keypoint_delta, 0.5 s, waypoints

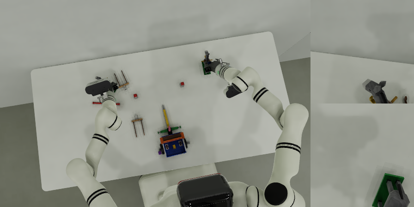R 239 1280 395, -22 86 45, -91 -1 -42, 13. L -229 1280 302, -19 77 61, 95 0 30, 13. Camera 1385, -1 99 16, 100 1 0

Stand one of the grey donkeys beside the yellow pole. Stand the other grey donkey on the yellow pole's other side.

R432485361483499494508499503 L564481399561506483585505511
